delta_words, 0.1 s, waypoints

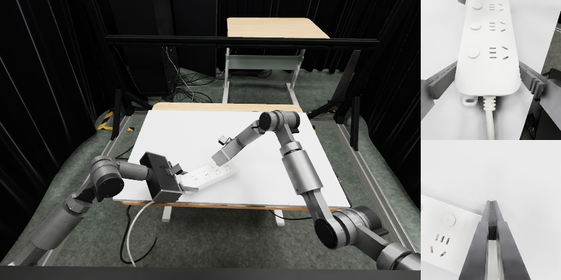R 31 598 501, -37 87 34, 68 0 73, 0. L -73 605 395, 62 71 32, 46 0 -89, 66. Base. Head 0 45. Camera 626, 0 71 71, 100 1 0

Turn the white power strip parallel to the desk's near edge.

R right 17 near 9 L right 5 away 4 cw 7 close 16 E500499
